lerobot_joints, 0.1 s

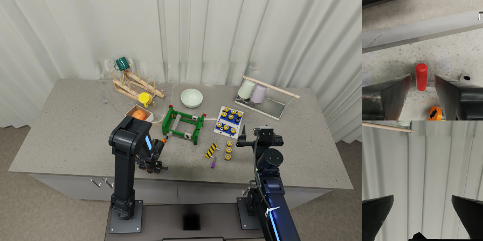R joints -2 21 8 9 2 -2, 268 -269 354, 99 -6 -8, 6 100 -4, 86. L joints -23 118 32 1 -10 -7, 234 192 27, 13 12 -98, 25 96 15, 32. Camera -164 44 1059, 56 -2 -83, -3 -100 0
{"right_j1.pos": -2.2, "right_j2.pos": 20.8, "right_j3.pos": 8.2, "right_j4.pos": 9.3, "right_j5.pos": 1.5, "right_j6.pos": -1.9, "right_grip.pos": 100, "left_j1.pos": -22.5, "left_j2.pos": 117.6, "left_j3.pos": 32.4, "left_j4.pos": 0.7, "left_j5.pos": -10.1, "left_j6.pos": -7.4, "left_grip.pos": 38}

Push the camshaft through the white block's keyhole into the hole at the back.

{"right_j1.pos": -2.2, "right_j2.pos": 20.8, "right_j3.pos": 8.2, "right_j4.pos": 9.3, "right_j5.pos": 1.5, "right_j6.pos": -1.9, "right_grip.pos": 100, "left_j1.pos": -22.2, "left_j2.pos": 119.7, "left_j3.pos": 32.7, "left_j4.pos": 2.9, "left_j5.pos": -10.0, "left_j6.pos": -6.9, "left_grip.pos": 37}
